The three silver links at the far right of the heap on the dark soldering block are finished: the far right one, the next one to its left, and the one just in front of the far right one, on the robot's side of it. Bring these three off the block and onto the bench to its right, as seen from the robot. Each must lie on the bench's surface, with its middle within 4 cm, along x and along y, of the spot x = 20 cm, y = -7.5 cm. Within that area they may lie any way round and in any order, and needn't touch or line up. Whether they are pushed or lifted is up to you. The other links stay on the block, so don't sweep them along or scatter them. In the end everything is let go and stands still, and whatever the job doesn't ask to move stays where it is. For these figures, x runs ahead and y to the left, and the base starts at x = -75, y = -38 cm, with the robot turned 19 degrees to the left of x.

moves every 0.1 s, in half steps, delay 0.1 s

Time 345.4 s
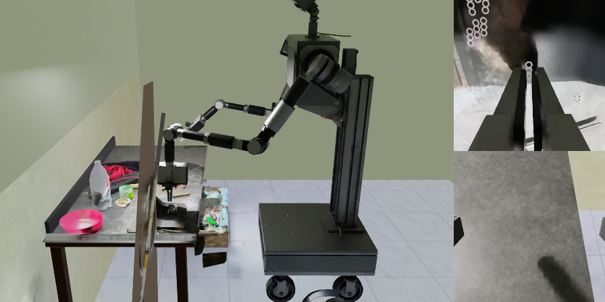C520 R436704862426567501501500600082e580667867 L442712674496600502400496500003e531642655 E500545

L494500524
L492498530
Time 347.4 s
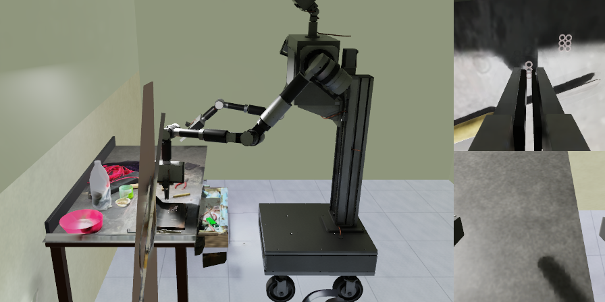C520 R436704862426567501501500600082e580667867 L437717687496600502400496500003e525637662 E500545

L500508500
L500508502
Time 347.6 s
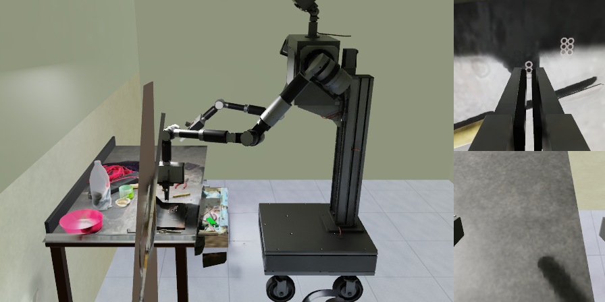C520 R436704862426567501501500600082e580667867 L437718686496600502400496500003e525636662 E500545

L500508502
L500506500
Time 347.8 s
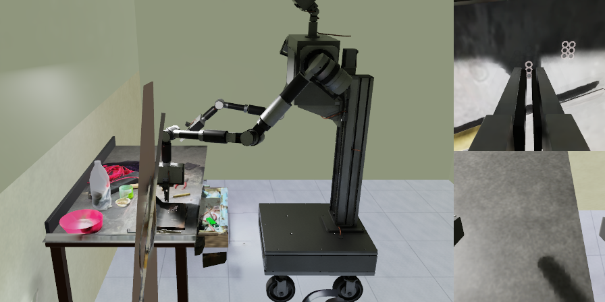C520 R436704862426567501501500600082e580667867 L437719686496600501400496499003e525636662 E500545

L500504500500500500514
L500500500500500500510
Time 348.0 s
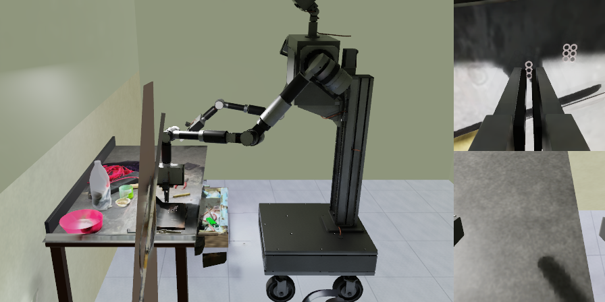C520 R436704862426567501501500600082e580667867 L437719686496600501400496499012e525636662 E500545

hold
hold
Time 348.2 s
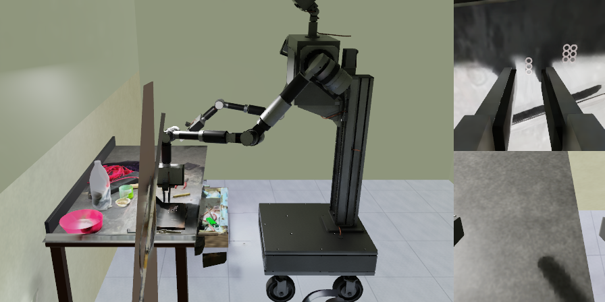C520 R436704862426567501501500600082e580667867 L437719686496600501400496499013e525636662 E500545

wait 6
L500488502
L500476502
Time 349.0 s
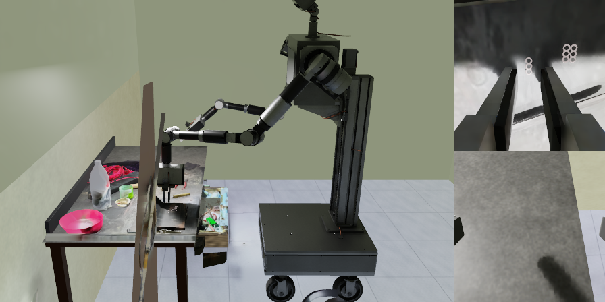C520 R436704862426567501501500600082e580667867 L437719686496600501400496500013e525636662 E500545

L500470502
L500472500
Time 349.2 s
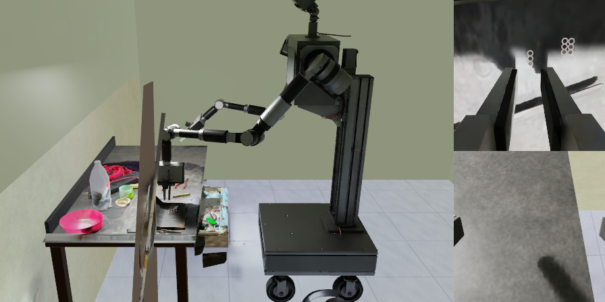C520 R436704862426567501501500600082e580667867 L437715687496600501400496500013e525636662 E500545

L500482502
L500480502500500500532
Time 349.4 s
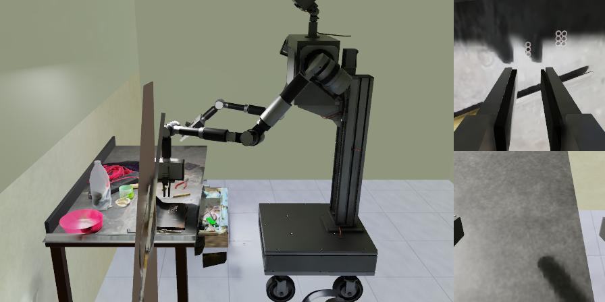C520 R436704862426567501501500600082e580667867 L437713687496600501400496500013e525636662 E500545

L502474504500500500532
L502472504500500500509
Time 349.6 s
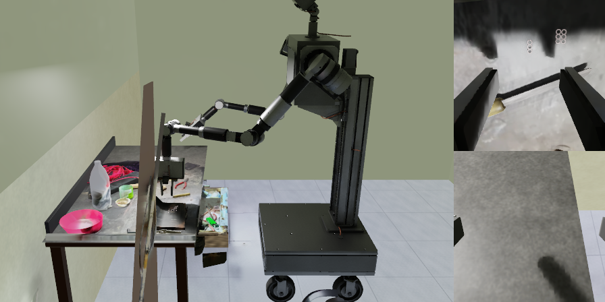C520 R436704862426567501501500600082e580667867 L437710688496600501400496500045e525636661 E500545

L504472504
L504472504
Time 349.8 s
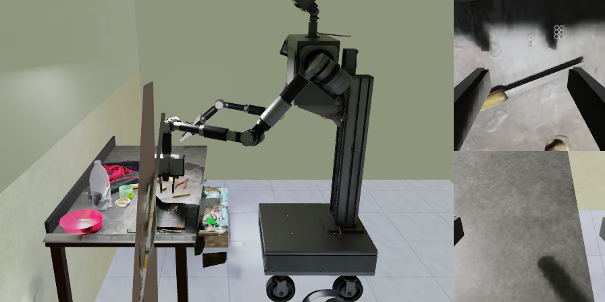C520 R436704862426567501501500600082e580667867 L438707688496600501400496500045e525636661 E500545

L504472504
L502484502
